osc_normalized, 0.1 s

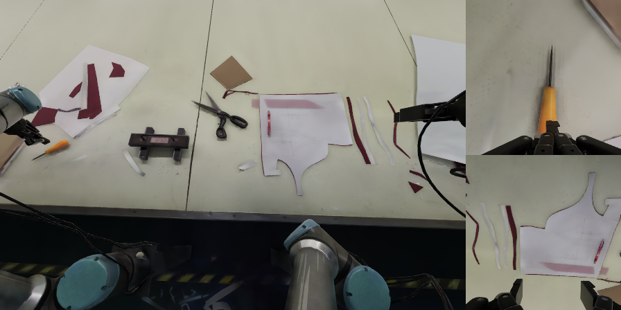R 382 -420 421, 47 -2 -88, -5 100 -5, 70. L 464 800 70, 0 0 -100, 79 61 0, 0. Camera 114 -17 782, 40 2 -92, 3 -100 0

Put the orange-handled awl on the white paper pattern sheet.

[0.000, 0.000, 0.000, 0.000, 0.000, 0.000, -0.60, 0.000, 0.000, 0.000, 0.000, 0.000, 0.000, 1.00]
